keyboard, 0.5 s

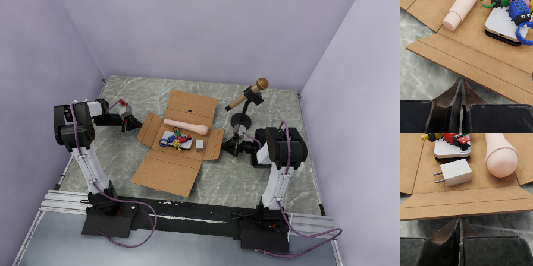R 118 888 477, -95 13 30, 31 5 95, 0. L -266 870 580, 93 31 20, 21 -1 -98, 0. Camera 924, 2 85 53, 100 -2 0

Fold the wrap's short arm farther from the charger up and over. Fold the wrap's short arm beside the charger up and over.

R> a30 r2 w8 L> d38 r25 s9
